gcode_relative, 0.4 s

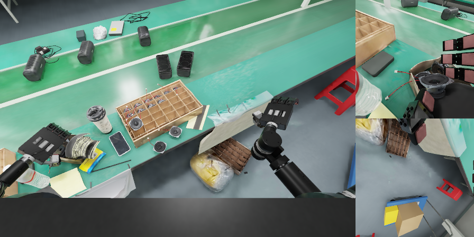R 623 -508 121, 76 11 -64, 14 -99 0, 117, tips -37 84 167, 68 210 227, 66 238 202, 64 257 169. L 465 633 96, 19 -40 -89, -87 -49 3, 73, tips -24 -98 158, -9 -172 181, -20 -194 156, -18 -212 127. Base. Camera 113 -2 906, 56 1 -83, 0 -100 -1

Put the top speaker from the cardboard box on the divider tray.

T2 G91 G1 X-2.7 Y0.5 Z-0.5 A0.1 B0.8 C-0.1 S71.9
